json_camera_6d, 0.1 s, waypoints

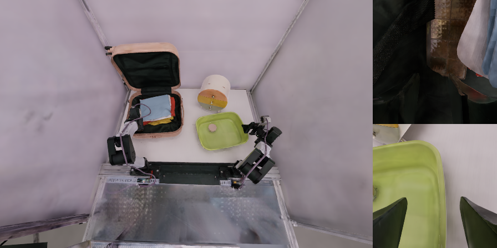R 434 6 954, -25 -70 67, 96 -6 28, 64. L -377 31 1030, -34 1 94, 94 -8 34, 32. Camera 969, 0 -49 -87
{"right": {"position": [0.434, 0.006, 0.954], "rotation": [0.156, -0.715, -0.682, 0.957, -0.062, 0.284], "gripper": 0.064}, "left": {"position": [-0.377, 0.031, 1.030], "rotation": [-0.080, -0.997, -0.016, 0.936, -0.080, 0.342], "gripper": 0.032}}

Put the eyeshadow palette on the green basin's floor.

{"right": {"position": [0.435, 0.006, 0.954], "rotation": [0.155, -0.717, -0.679, 0.956, -0.065, 0.286], "gripper": 0.064}, "left": {"position": [-0.359, 0.029, 1.023], "rotation": [-0.257, -0.966, -0.011, 0.946, -0.254, 0.204], "gripper": 0.068}}
